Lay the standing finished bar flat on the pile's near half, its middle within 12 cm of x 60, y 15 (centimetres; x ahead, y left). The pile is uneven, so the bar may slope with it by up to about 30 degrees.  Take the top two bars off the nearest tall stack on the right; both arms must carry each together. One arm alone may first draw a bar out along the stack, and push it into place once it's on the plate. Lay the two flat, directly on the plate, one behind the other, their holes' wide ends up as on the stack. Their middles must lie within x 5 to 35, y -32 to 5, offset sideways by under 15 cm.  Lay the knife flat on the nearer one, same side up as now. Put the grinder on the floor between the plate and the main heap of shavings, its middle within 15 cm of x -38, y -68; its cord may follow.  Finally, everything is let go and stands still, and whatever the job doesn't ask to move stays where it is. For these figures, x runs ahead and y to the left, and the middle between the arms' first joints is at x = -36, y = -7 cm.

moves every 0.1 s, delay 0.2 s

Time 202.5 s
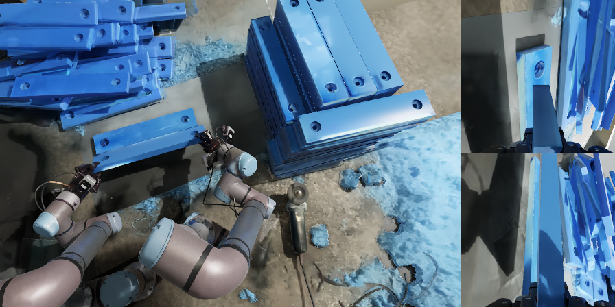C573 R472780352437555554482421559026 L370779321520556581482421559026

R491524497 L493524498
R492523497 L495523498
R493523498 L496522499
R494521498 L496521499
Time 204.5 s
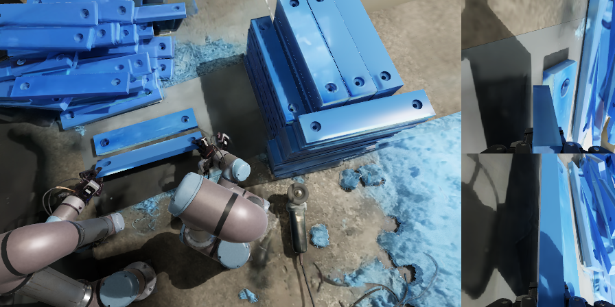C573 R467798351436555554482421559026 L365796319519556581482421559026

R498505498 L500505501
R498505498 L500505501
R498505498 L500505501
R497505498 L500505501
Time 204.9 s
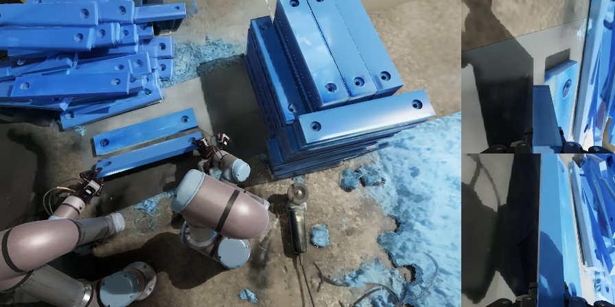C573 R466799351436555554482421559026 L365798319519556581482421559026

R497505498 L500505500
R497505498 L500505500
R498505498 L500505500
R498505498 L500504501
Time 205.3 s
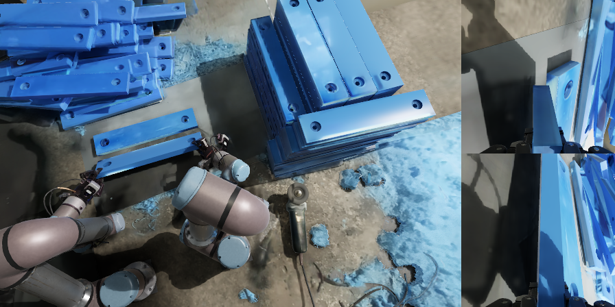C573 R466800351436555554482421559026 L365799319519556581482421559026

R498504499 L501503501
R498503499 L501502501
R498502499 L501502501
R499502498 L501502501
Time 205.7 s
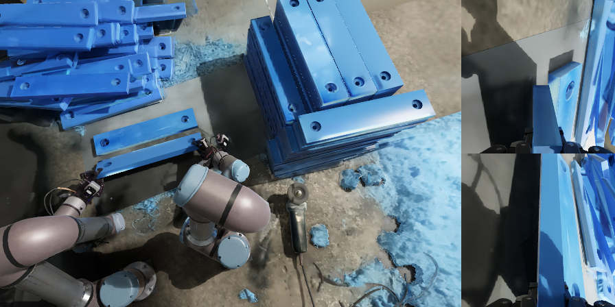C573 R466800351436555554482421559026 L365799319519556581482421559026

R499502498
R499502498
R499502498
R499502498
R499503498499500500514 L501503501499500500514
R499505498499500500514 L501505501499500500514
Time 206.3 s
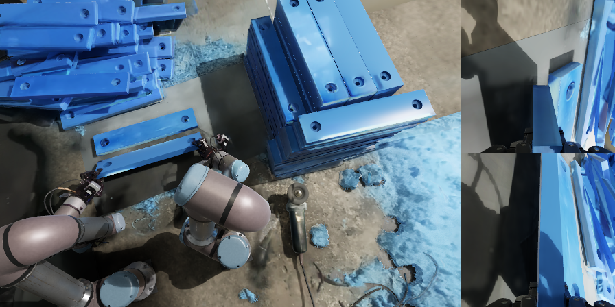C573 R466800351436555554481421559026 L365800319519556581482421559026

R499506498499500500529 L501507501499500500529
R499508498499500500529 L501508501500500500529
R499509498499500500540 L501509501500500500540
R499508499499500501530 L501509501500500500530
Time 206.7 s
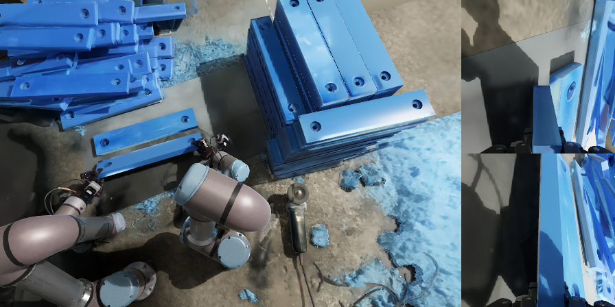C573 R466801351436555554481421559033 L365800319519556581482421559034

R499508499500500501540 L501510501500500500539
R499508499499500501533 L501510501500500500533
R500506495500500500528 L502508497500500500526
R502505492500500500520 L503506494500500500519
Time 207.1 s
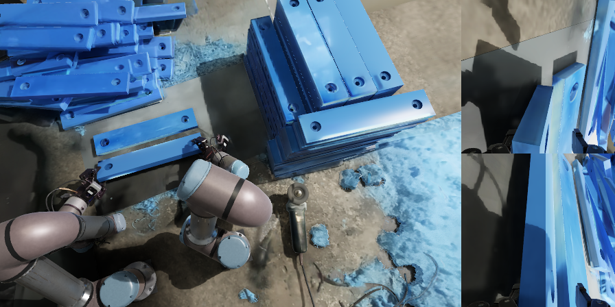C573 R466803350436555554482421559064 L365802319519556581482421559066

R503503488500500500511 L504505490499500500507
R504502486 L505503488
R504501485 L505502487
R504500485 L505502486
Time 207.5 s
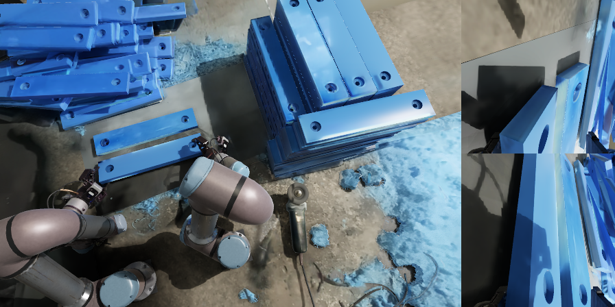C573 R466804349436555554482421559087 L365803318519556581482421559088

R504493487 L505493488
R504486488 L504486489
R504468488 L504467489
R504451488 L504452489
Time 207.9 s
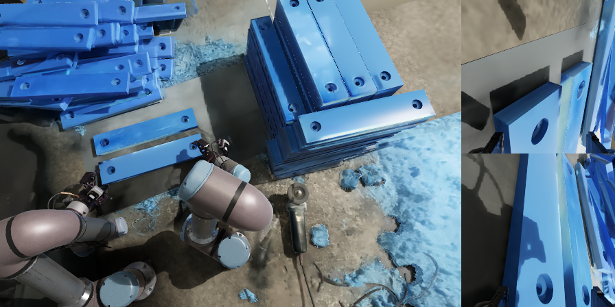C573 R467803346436555554482421559087 L366803314519556581482421559088

R504437488 L504438489
R503428488 L504429489
R503434490 L504435490
R502443491 L503444491
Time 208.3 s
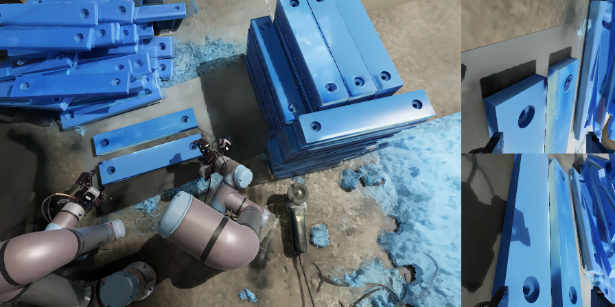C573 R468793343436555553482421559087 L367792312519556581482421559088

R501461493 L502461494
R500476495 L501476497
R500487497 L501487499
R500494499 L500494500
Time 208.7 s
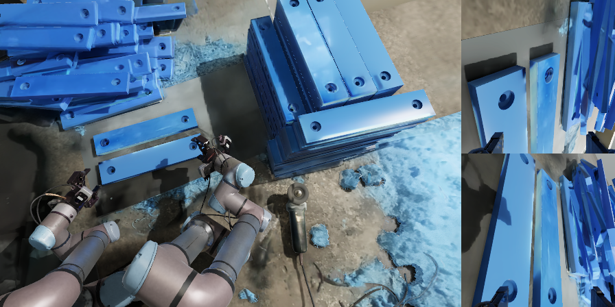C573 R469779341436555553482421559087 L368779310519556580482421559088

R500498500 L500498500
R501499500
hold
hold
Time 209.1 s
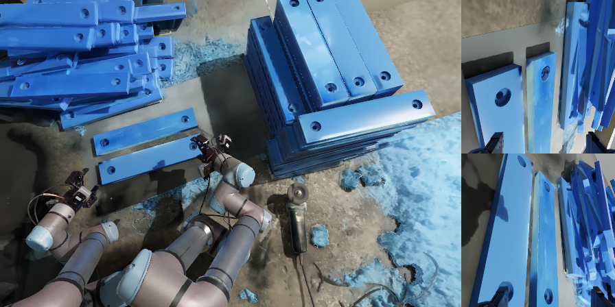C573 R469776341436555554482421559087 L368776309519556580482421559088

hold
hold
hold
L500501500500499499500
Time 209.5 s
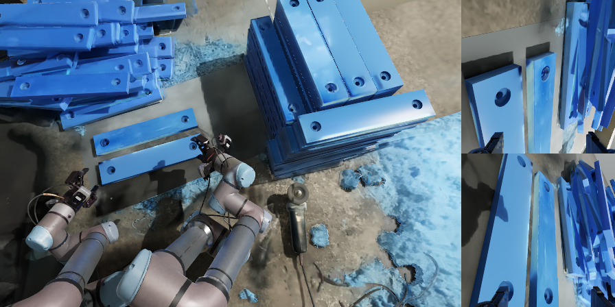C573 R469776341436555554482421559087 L368776309519556580482421559088

L501503499498498498500
L501506497495497496500
L502510494491495494500
L504513491487493492500
L505517487483491491500
L506520482480489489500
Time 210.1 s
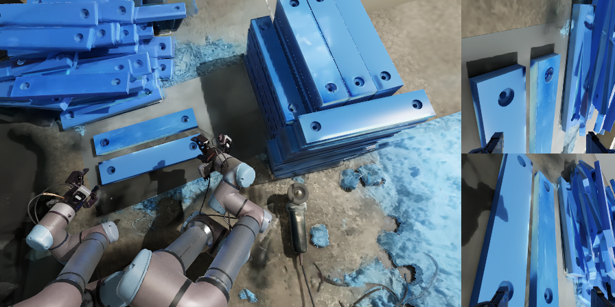C573 R469776341436555554482421559087 L368778309519559579479424562088

L507522477477487489500
L507524471475485489500
L508526464472483489500
L508527457471482490500
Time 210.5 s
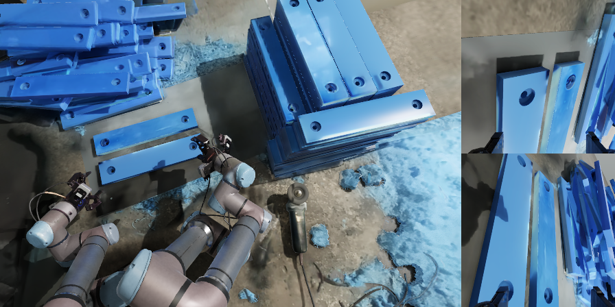C573 R469776341436555554482421559087 L369782305518569570467437570088

L507527451470481491500
L507526445469481493500
L506524439469480495500
L504522435469480497500
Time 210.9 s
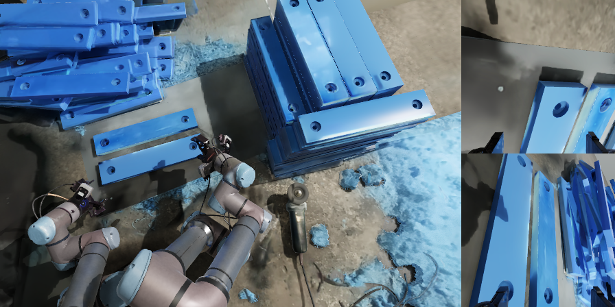C573 R469776341436555554482421559087 L371789296515583554451459577088

L503519432470481499500
L501517430471482501500
L500514431473483503500
L498511433475484504500
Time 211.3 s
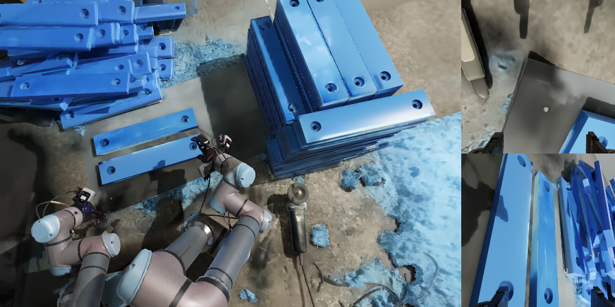C573 R469776341436555554482421559087 L372795281511594533437481575088

L497508437478486505500
L496506443481487505500
L496504450484490505500
L496502460487492505500
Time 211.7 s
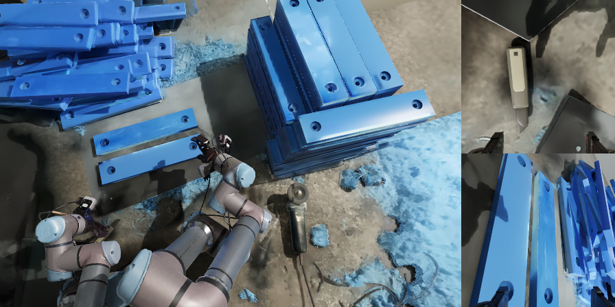C573 R469776341436555554482421559087 L372798264505599514428495569088

L497501471490494504500
L498500481494496502500
L499500489497498501500
L499500494
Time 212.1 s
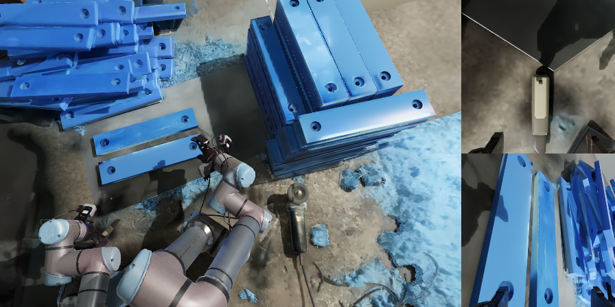C573 R469776341436555554482421559087 L371799254501600502423500563088

L499500497
hold
hold
hold
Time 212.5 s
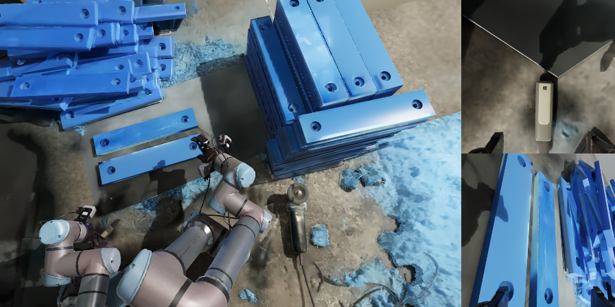C573 R469776341436555554482421559087 L371799252501600500422500562088

hold
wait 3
L500506501499500500465
L499512501499500501465
L499517501499501501465
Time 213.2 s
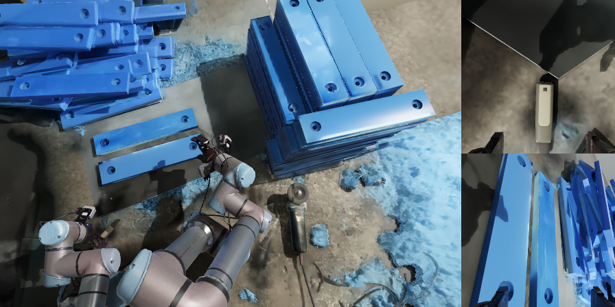C573 R469776341436555554482421559087 L370799252501600500422500562088

L499518501
L499519501500501500475
L499519501500501500491
L499518501
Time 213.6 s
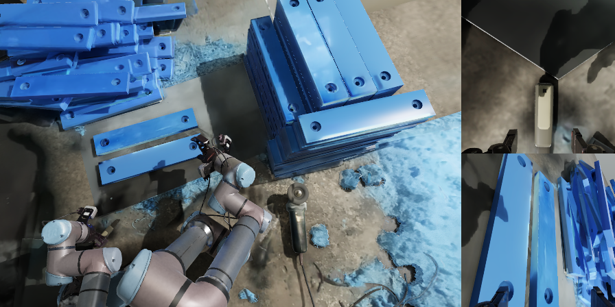C573 R469776341436555554482421559087 L370802252500600499422500563057

L499517501
L499516501
L499515501
L500513500
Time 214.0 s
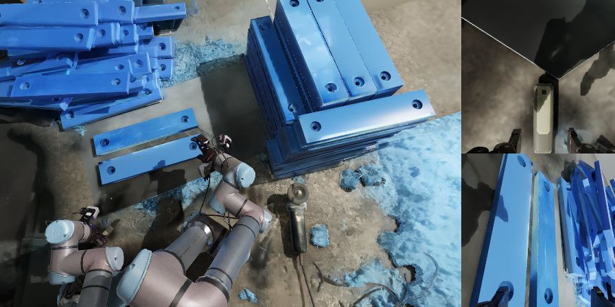C573 R469776341436555554482421559087 L370806252500600500423500563053

L500512500
L500511500
L500510500
L500509501
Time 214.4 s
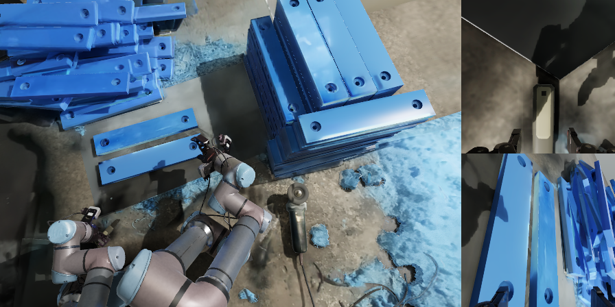C573 R469776341436555554482421559087 L370810252500600500423500563053

L500508501
L500507501
L500506500
L500506500
